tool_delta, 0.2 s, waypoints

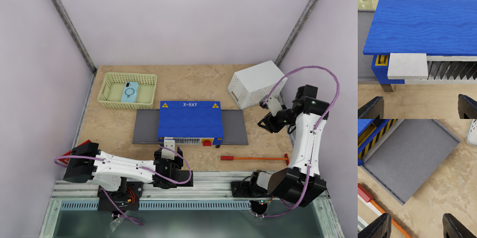R 347 719 400, -32 87 37, 76 0 65, 43. L -46 807 308, 6 51 86, 100 -7 -3, 62. Camera 949, -1 87 50, 100 1 0

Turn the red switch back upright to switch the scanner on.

R500500500500500500501 L500510474497504483501
